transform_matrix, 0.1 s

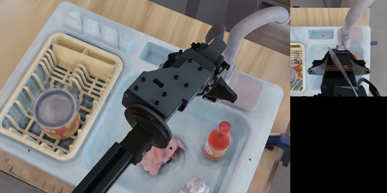R 364 -54 138, 35 2 -94, 3 -100 -1, 23. Camera 97 -110 708, 36 18 -92, 45 -89 0
matrix: 0.935 0.030 0.352 0.364 0.025 -0.999 0.020 -0.054 0.353 -0.010 -0.936 0.138; gripper: 0.023

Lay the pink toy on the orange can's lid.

matrix: 0.984 -0.019 0.177 0.326 -0.020 -1.000 0.005 -0.046 0.177 -0.008 -0.984 0.118; gripper: 0.038
